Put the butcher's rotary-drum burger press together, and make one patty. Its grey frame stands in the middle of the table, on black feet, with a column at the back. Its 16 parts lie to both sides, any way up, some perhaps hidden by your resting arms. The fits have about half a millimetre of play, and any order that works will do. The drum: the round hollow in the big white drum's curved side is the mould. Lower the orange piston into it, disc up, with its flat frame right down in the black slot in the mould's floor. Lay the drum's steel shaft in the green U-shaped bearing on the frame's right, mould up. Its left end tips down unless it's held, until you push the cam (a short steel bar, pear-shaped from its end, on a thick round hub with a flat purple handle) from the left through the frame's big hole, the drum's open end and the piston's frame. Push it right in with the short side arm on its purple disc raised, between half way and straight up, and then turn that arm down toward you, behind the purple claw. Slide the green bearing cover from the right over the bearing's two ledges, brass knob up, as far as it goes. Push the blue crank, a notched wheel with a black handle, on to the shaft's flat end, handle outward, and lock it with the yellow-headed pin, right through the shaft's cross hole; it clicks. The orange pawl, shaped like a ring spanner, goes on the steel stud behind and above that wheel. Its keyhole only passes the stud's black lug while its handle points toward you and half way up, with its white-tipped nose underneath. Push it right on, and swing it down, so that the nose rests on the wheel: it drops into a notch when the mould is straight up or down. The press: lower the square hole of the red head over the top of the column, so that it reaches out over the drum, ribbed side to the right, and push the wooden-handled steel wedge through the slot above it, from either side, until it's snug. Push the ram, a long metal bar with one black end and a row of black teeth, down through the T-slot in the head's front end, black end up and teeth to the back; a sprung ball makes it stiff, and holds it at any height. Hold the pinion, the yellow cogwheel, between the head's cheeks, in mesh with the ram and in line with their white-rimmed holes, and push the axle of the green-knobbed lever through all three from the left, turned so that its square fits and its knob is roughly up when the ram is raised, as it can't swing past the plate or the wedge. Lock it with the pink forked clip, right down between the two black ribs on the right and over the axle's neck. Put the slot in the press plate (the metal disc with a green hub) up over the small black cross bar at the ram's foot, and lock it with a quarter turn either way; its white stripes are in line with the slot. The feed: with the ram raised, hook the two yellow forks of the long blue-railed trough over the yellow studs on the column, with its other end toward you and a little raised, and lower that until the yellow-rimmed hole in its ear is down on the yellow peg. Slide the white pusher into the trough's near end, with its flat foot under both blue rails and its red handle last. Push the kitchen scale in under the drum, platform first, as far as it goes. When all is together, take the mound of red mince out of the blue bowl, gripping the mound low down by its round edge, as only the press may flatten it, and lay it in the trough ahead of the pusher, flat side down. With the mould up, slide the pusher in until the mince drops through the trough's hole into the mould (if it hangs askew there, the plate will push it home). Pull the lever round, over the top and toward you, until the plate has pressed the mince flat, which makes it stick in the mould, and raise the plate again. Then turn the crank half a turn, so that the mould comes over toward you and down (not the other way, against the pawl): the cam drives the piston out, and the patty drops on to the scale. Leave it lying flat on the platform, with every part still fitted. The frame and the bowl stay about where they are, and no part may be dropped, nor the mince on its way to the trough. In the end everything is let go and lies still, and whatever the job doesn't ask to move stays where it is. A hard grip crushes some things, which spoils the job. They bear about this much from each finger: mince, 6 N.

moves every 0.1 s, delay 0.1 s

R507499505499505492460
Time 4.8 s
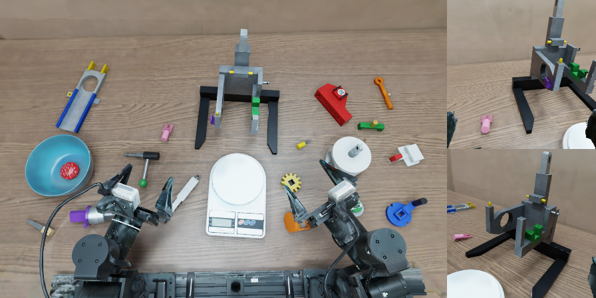C570 R540648291444503583583491556081 L459650293533507594594492468091

R514499511499510483460
R520495515497512475475
R524484517497513470493
R527484519495511466500
R529487520493510463500
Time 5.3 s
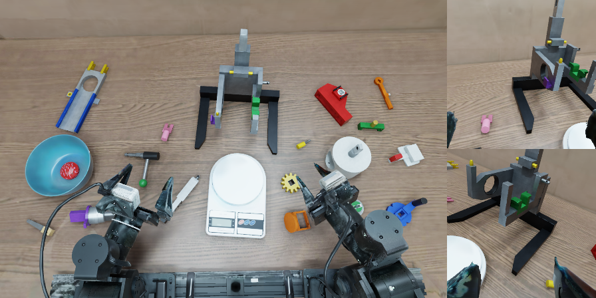C570 R545653295457532585583476551046 L459650293533507594594492468091

R529489521491507461500
R528489521490504460500
R529488521489500460500
R529489520488498461500
R528489520488495462500
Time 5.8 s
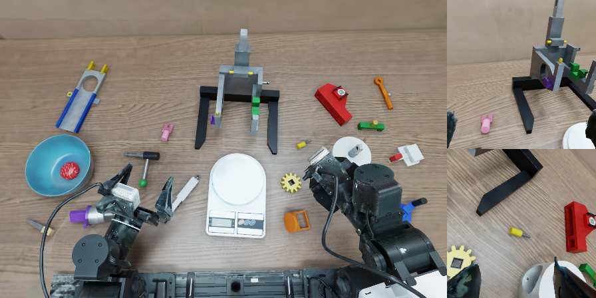C570 R554657300484569571565454560046 L459650293533507594594492468091

R527489520487492462500
R527490519485490463500
R527489520484488465500
R527490520482486466500
R526491521481485467500
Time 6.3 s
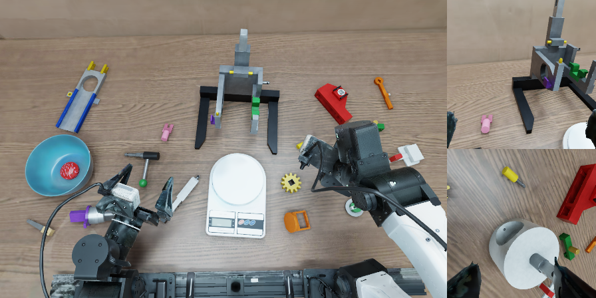C570 R564661305516590541530457585046 L459650293533507594594492468091

R525491521480483469500
R524492520479482471500
R522492519480483475500
R519493519481483477500
R517493517483485481500
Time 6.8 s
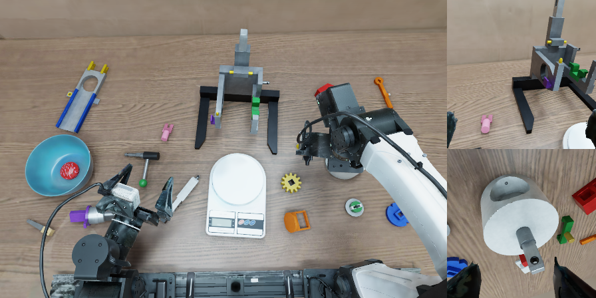C570 R570662309539591515501484599046 L459650293533507594594492468091

R515494516485487484500
R512494513489490488500
R510494512491492491500
R507492509495495494500
R505492509499497496500
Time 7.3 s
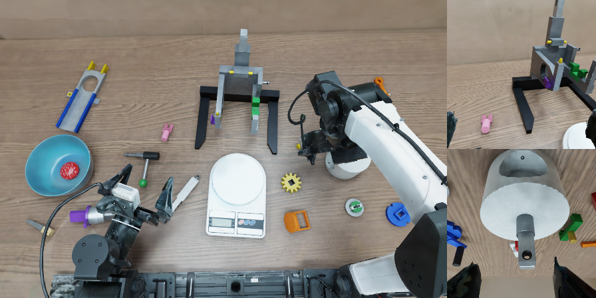C570 R573663311548588504490501600046 L459650293533507594594492468091

R504492508501498497500
R504492508501498497500
R504492508501498497500
R504493507501498497500
R503495505
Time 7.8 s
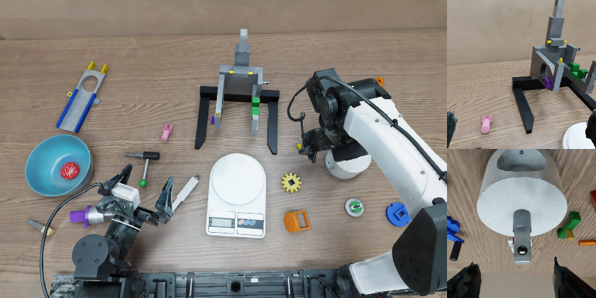C570 R574662313549587505489500599046 L459650293533507594594492468091

R502497503
R501498502
hold
hold
hold
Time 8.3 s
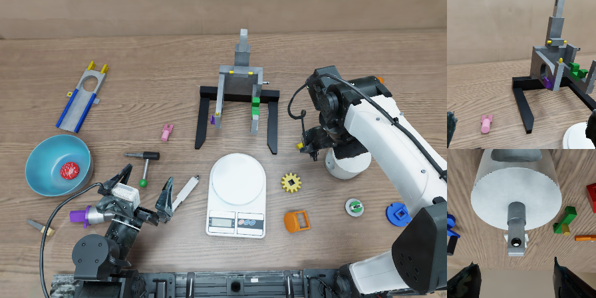C570 R574661313550586506488500599046 L459650293533507594594492468091

hold
R505506499499499501500
R510513498498498501500
R513519497
R512524493497498501500
R508519492497498501500
R506517492497499501500
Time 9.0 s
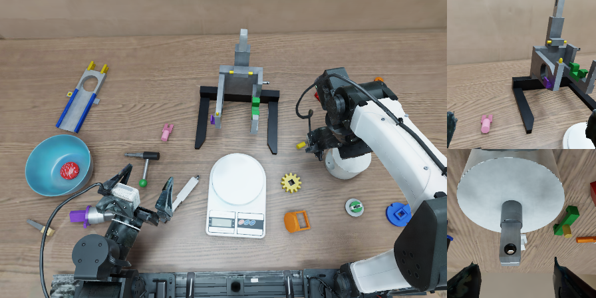C570 R579666314550586506487500599046 L459650293533507594594492468091

R504516493
R504516494
R504516493
R502513493
R502514493
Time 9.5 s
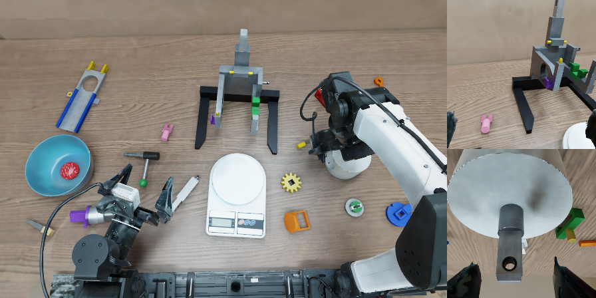C570 R581669315550586507487500599046 L459650293533507594594492468091

R502515494498500501500
R503517494
R502517492498500501500
R501514492
R500511492
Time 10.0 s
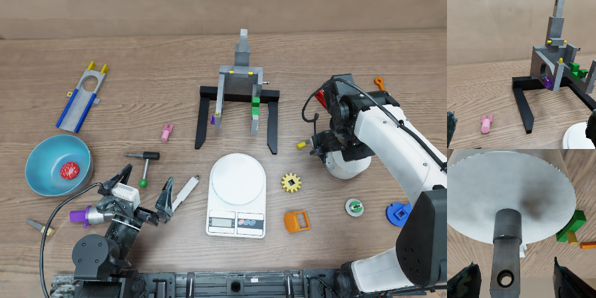C570 R582671315550586507487499599046 L459650293533507594594492468091

R499509493
R499508493
R499508493
R499508493
R499507494
R499504497
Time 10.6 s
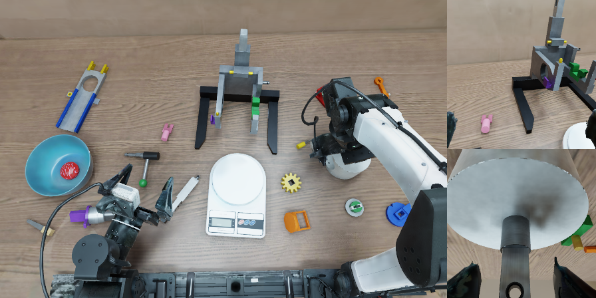C570 R582673314550586506487501599046 L459650293533507594594492468091

R499502498
R499500500
hold
hold
hold
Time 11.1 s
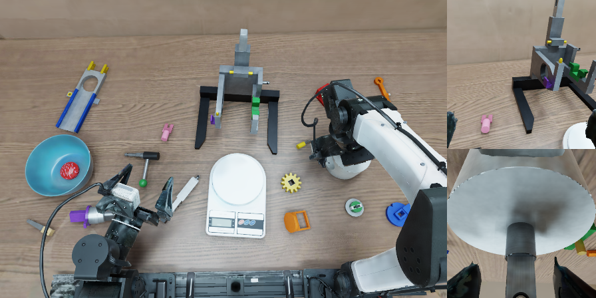C570 R582674313549587506487501599046 L459650293533507594594492468091

R500499500500501500460
R500499500500500500460
R500499500501500500477
R500499500500501500485
R500499499500501500485
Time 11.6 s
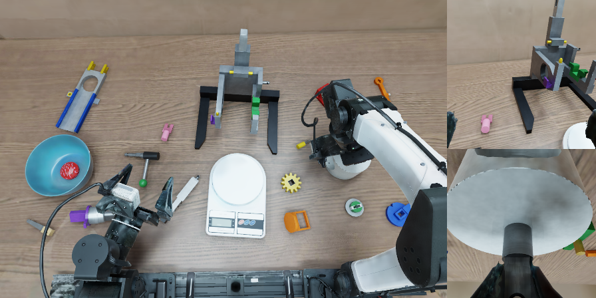C570 R582674313549587506487501599017 L459650293533507594594492468091

R500499500501501500485
R500490501
R500480502501500500490
R500470501
R501460505503500499490
R502462512507500498490
R503468516510499497490
R504474514510499497490
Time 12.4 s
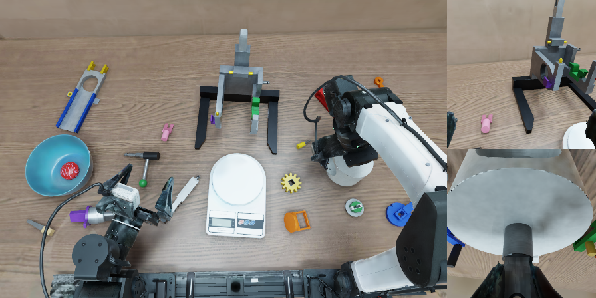C570 R581670310547588499488508599016 L459650293533507594594492468091

R504476512509499497490
R504476512509500497490
R505476512509499496490
R505478511508499496490
R505484507505500496490
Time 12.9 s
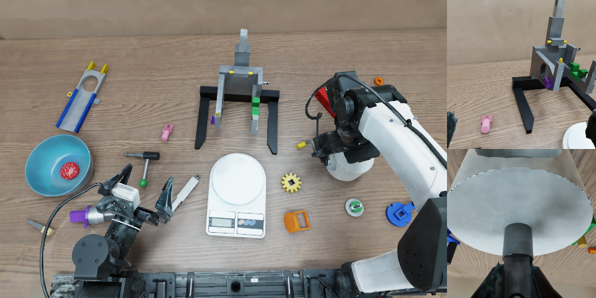C570 R581665312547588504487502599016 L459650293533507594594492468091

R504493504502500497490
R503498501
hold
hold
hold
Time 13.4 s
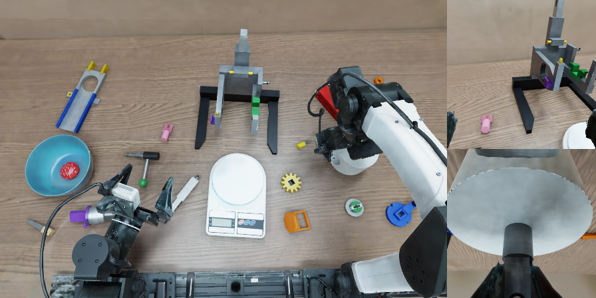C570 R582663313549587506487500599016 L459650293533507594594492468091

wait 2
R497504495501504508490
R495507491502508515490
R496507486504513521490
R495506483505515524490
R495508481505516524490
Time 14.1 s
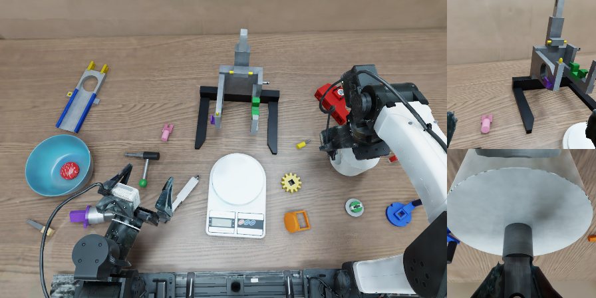C570 R585662312538592505498495600016 L459650293533507594594492468091

R493511481504516524490
R489513483503514522490
R487512487504512521490
R485511490504510520490
R484510492504510519490
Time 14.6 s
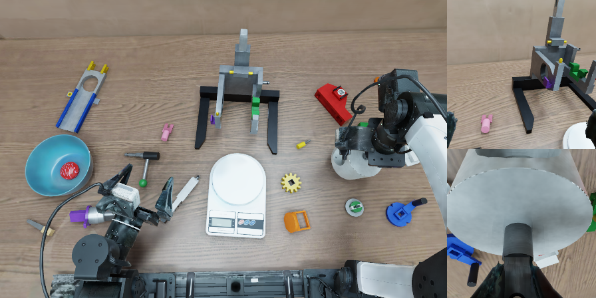C570 R587662306522597506516491598016 L459650293533507594594492468091

R483509494505509519490
R482509495505509519490
R483508496505509519490
R482508497505509520490
R481508498506508520490
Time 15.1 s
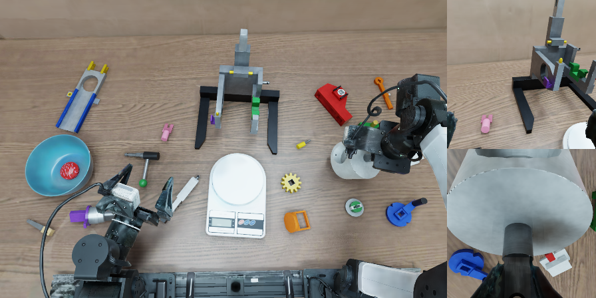C570 R588662305511599510528488595016 L459650293533507594594492468091

R480508499506508521490
R479507499506508521490
R479506501507508522490
R478505502507508522490
R478504503508509523490
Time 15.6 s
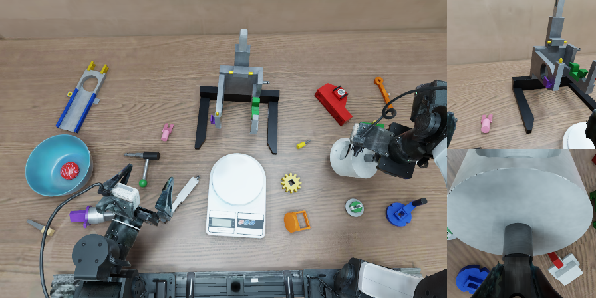C570 R588662305499599516541485590016 L459650293533507594594492468091

R477504504508508524490
R477504505509508524490
R476503506509508526490
R475502508510508527490
R475502510511509529490
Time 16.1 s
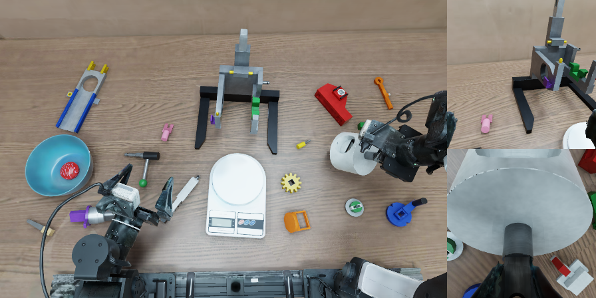C570 R589663305489596524552485584016 L459650293533507594594492468091

R474502512513510531490
R475504513514510533490
R476505514516510535490
R476507512517510536490
R476508510517509537490
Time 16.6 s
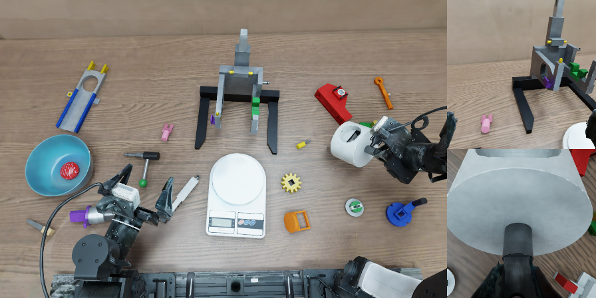C570 R592667310475586544570485570016 L459650293533507594594492468091

R473510504518508539490
R472509502520507540490
R471513496520506539490
R471514491521505537490
R470516489519502533490
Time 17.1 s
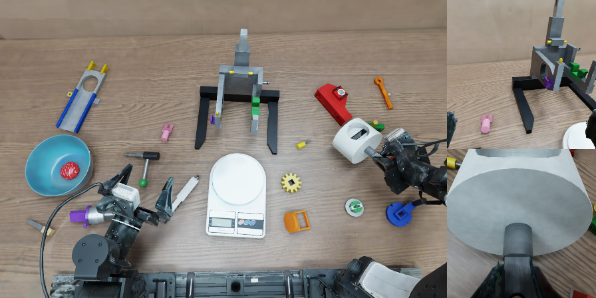C570 R594676309469570564583487555016 L459650293533507594594492468091

R469517489517500529490
R467512493513496526490
R467508495510494524490
R467507497508493521490
R468509496507493520490
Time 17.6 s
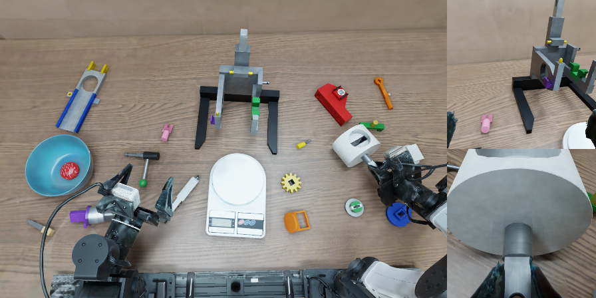C570 R594683308466559573586488550016 L459650293533507594594492468091

R469511494505494519490
R470512493503494518490
R470511491501495518490
R471510490500495517490
R472509489500496516490
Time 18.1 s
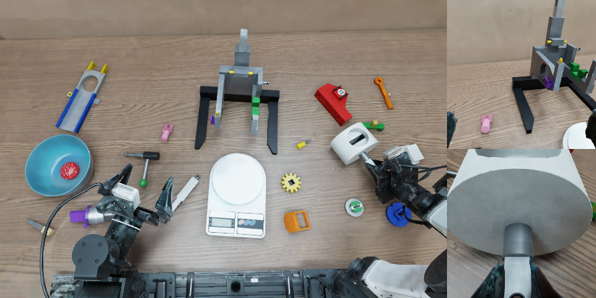C570 R594684309464555575586488550016 L459650293533507594594492468091

R472509489500496516490
R472509489500496516490
R472509489499496516490
R474507489499496515490
R479505492499496511490
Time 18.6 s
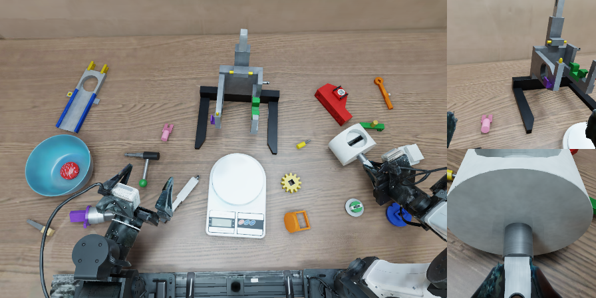C570 R591685307459552575586493551016 L459650293533507594594492468091

R486503495500497507490
R492501498500498504490
R493501498500498503490
R496500499
R497500499
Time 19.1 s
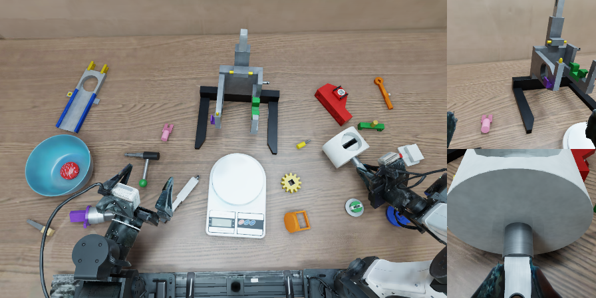C570 R588686306455549574585499553016 L459650293533507594594492468091

R498500499
hold
hold
hold
R500500500500500499530
R500500500500500499530
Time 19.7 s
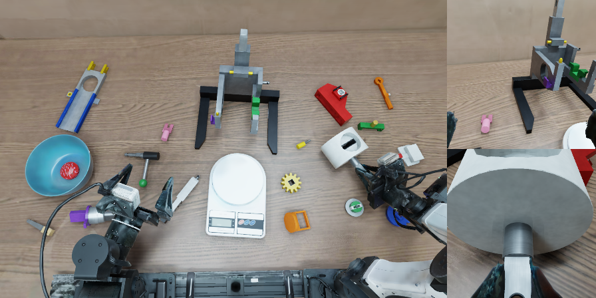C570 R586687305453550573584502553034 L459650293533507594594492468091

R502499501500500499522
R508496505502501497500
R508495506503501497500
R508495506503501497500
R507496505502501497500
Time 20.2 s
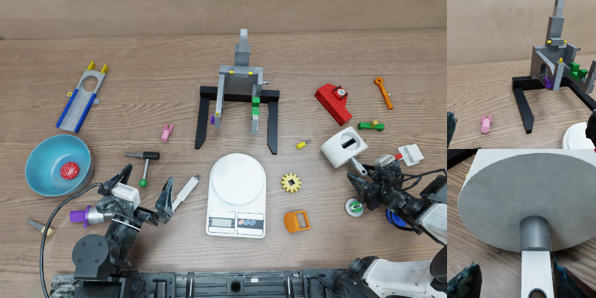C570 R585687305452550573584502554045 L459650293533507594594492468091

R512491498504499494500
R518485493507497491500
R520482487507497490500
R520478486508496490500
R514476485504495492500
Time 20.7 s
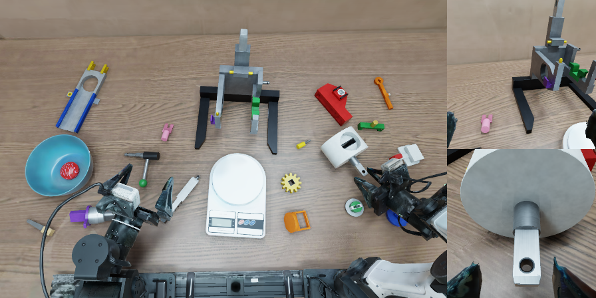C570 R590684299452552571584504554045 L459650293533507594594492468091

R510476487501494493500
R495473491496490493536
R484473492491486493536
R468473492485481492517
R458475491481477490500
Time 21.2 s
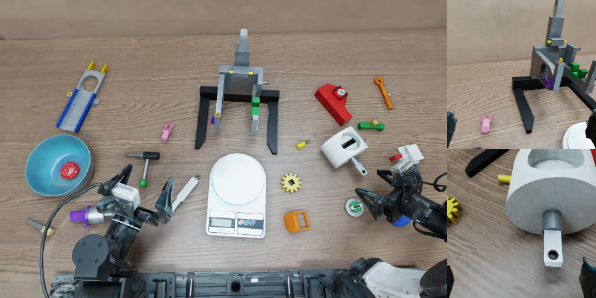C570 R581673294439560553573515567081 L459650293533507594594492468091

R452478486478476486500
R452481482477478483500
R455485476478480478500
R459487472480481475500
R466489469486482472500
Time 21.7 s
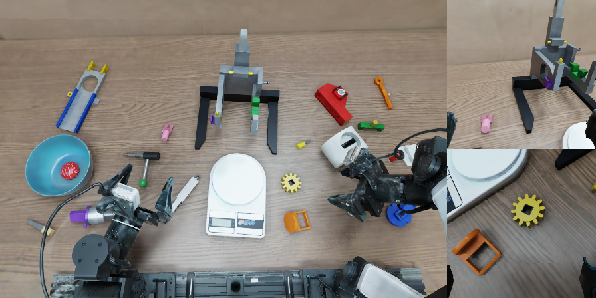C570 R558665286440579512547523585081 L459650293533507594594492468091

R472491469491482471500
R482496473496484472500
R489499478500485473500
R498504485502487474500
R502507490504488475500
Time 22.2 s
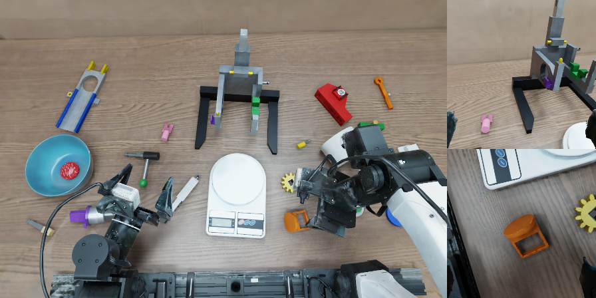C570 R545664273471595489520517596081 L459650293533507594594492468091

R504512496506487476500
R503517499508485475500
R501523501508483476500
R500529501508482476500
R501530499507484478500
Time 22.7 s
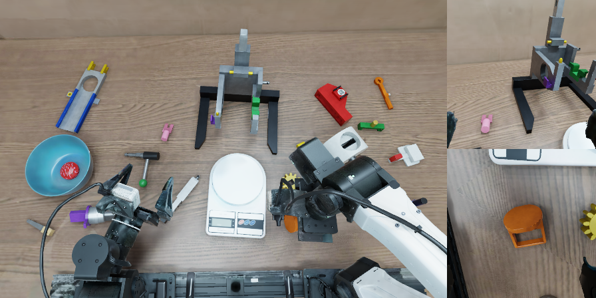C570 R541670272496600493498507600081 L459650293533507594594492468091

R501527499507486481500
R501521499507489485500
R501517498506492488500
R505512499504496491500
R508508500503499494500
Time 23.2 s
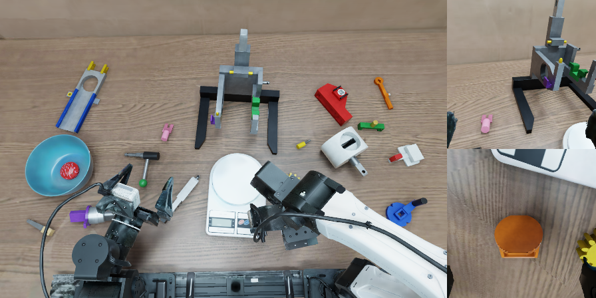C570 R537677271510599500480502598081 L459650293533507594594492468091

R509505500503501495500
R508505499502501496500
R507504499502501496500
R507504499501501496500
R506503500501501497500
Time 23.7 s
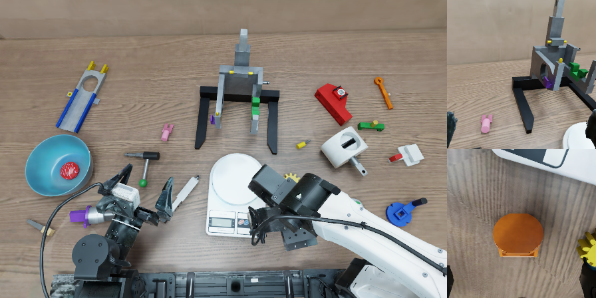C570 R538678271513599501480501598081 L459650293533507594594492468091

R504502500
R503501500
hold
hold
hold
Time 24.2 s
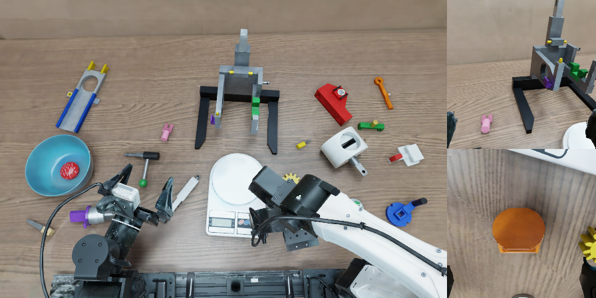C570 R539678271515599502481501598081 L459650293533507594594492468091

R502508499
R504516499499499501500
R506521499
R505521499
R504515500
R503513500
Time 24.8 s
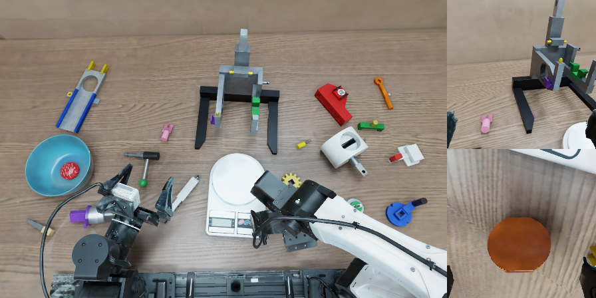C570 R540686271514599503481500598081 L459650293533507594594492468091

R502512501
R503512500
R503511499
R502507500
R501506500
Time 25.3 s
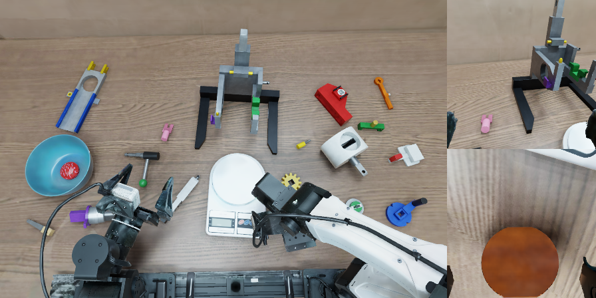C570 R541690271514599502481500598081 L459650293533507594594492468091

R501507501499499501500
R501509501
R502508500
R501505500
R501502500
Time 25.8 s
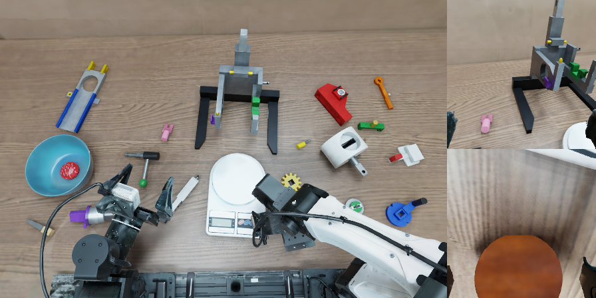C570 R541693271514599503481500598081 L459650293533507594594492468091

hold
hold
R500501500499499501460
R499501500499499501460
R499501500499500501460
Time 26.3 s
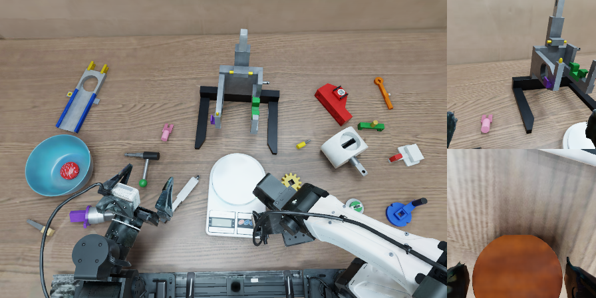C570 R541693272514599503481500598051 L459650293533507594594492468091

R500501500500500500460
R500500500500500500460
R500501500500500500460
R498490500
R497480501502501501490
R497470501502501501490
